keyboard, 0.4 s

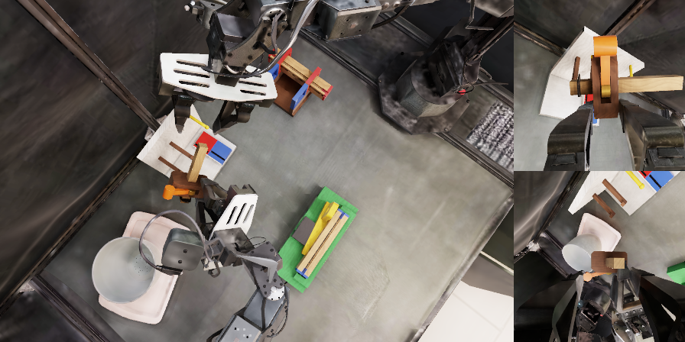R -85 467 152, -44 85 -29, 88 48 5, 45. L -94 561 69, -53 47 70, 38 -60 70, 24. Camera 766, 0 98 18, 100 0 0

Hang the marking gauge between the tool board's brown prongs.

R> a2 f1 x1 L> a2 r2 w10 i2 q4 l1 x24
